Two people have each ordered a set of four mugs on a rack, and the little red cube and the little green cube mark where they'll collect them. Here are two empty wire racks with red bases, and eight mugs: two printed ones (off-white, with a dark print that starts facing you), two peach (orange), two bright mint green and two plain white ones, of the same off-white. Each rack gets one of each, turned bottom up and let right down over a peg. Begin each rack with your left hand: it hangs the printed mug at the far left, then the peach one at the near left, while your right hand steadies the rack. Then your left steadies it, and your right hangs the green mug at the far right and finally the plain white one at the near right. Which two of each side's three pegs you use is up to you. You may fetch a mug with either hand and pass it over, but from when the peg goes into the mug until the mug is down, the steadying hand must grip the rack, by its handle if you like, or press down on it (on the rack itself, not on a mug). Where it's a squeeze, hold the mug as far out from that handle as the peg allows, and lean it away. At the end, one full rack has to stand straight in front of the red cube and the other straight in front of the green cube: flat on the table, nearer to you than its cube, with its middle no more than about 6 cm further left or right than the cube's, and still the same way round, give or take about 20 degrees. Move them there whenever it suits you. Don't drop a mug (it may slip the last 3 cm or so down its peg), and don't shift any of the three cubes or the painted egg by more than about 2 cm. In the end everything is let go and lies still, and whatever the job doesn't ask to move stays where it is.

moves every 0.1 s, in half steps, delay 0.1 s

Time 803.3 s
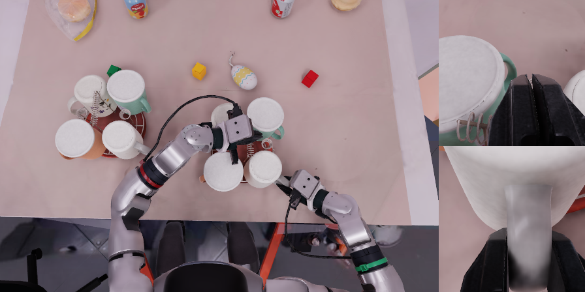C575 R542697276436563543556500583018e581655212 L528674300590539519520502402003e455662260

L491516503495498504500
R498500499500498500518 L492516504495496504500
R498500499500498500518 L492516504497496505500
R498502499500500500514 L492516504497496505500
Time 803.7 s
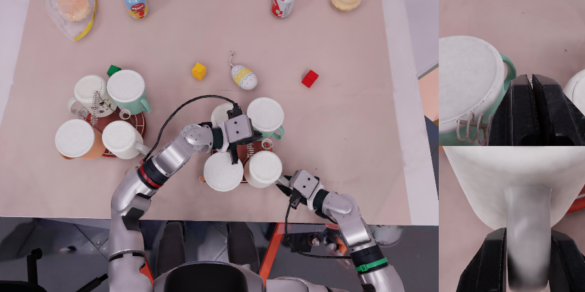C575 R542697277436563543556500583027e581655212 L528674300590539518519502402003e455662260

L492516504497496505500
L491516503495496504500
L492516502495496504500
L492516504495498504500
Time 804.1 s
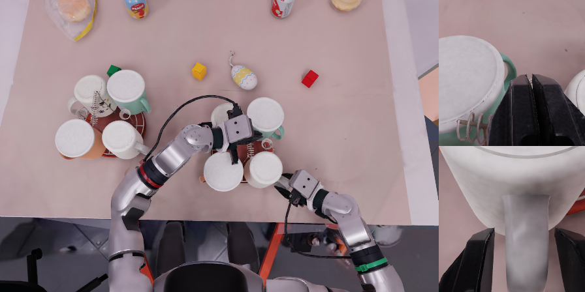C575 R542697277436563543556500583034e581655212 L528674300590539519520502402003e455662260

L492516504495498504500
L492516504495496504500
R508486496 L492516504497496505500
R516470491 L492516504497496505500
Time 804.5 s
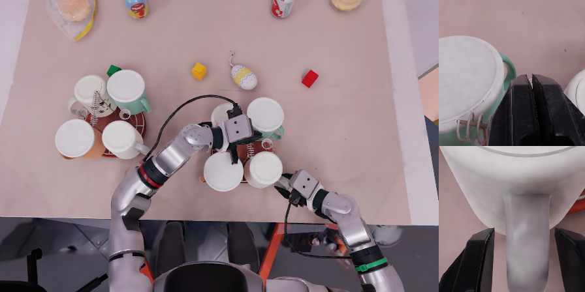C575 R542697276436564543556500583034e581654212 L528674300590539518519502402003e455662260

R524448487503498499500 L493502500498498503500
R525432488506496502500 L494486498499500502500
R514426505513506509500 L490476500
R502424521519518518500 L487470501
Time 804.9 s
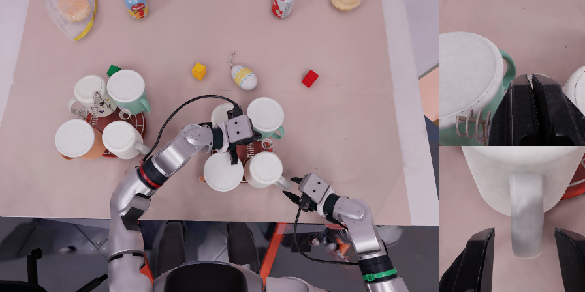C575 R547691273437564543556500583034e580652208 L528674300589542518520501402003e454661261

R489434529521526526500 L483458500499498494500
R483446532519528528500 L482450497500498493500
R479456534516528530507 L476452496499496487500
R477462533513530531507 L475456495497494483500
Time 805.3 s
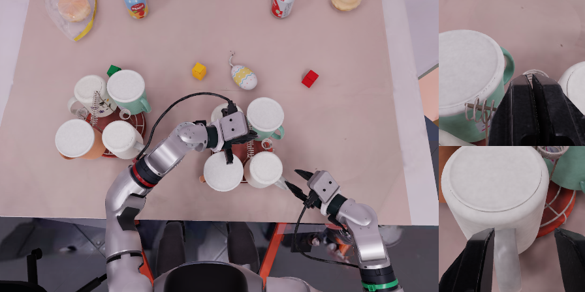C575 R545680278436549560568500573036e580655205 L524670299589542518521498402003e452659260

R477470533510532531500 L470460494496492481537
R477474533508532530500 L467464494498490482537
R476476535509532528500 L463466494498490482522
R473480535508532527500 L460464494499490480500
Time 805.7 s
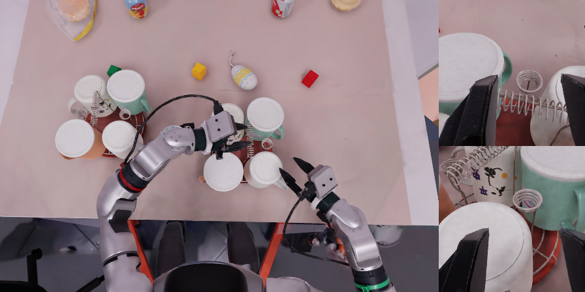C575 R542674285443533576581507558041e579660205 L519665298591535521525493403037e447661258

R467480538509530526500 L456466494499490480500
R462480537509530526500 L454466492501490481500
R458480532506528523500 L454468492502490480500
R453482529504526522500 L453470494502492480500
